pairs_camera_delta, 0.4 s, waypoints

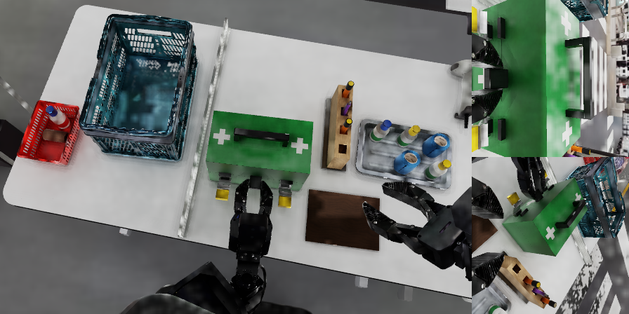R 262 79 706, -52 -36 78, 75 -62 22, 44. L 42 68 862, 11 -71 70, 99 12 -4, 26. Camera 913, 0 -33 -94

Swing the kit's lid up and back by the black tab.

R: position x=+0 y=+0 z=+0 rotation rx=+0.0 ry=+0.0 rz=-0.1 grip=+1 | L: position x=+0 y=-11 z=-15 rotation rx=-1.2 ry=+0.1 rz=-0.1 grip=-4
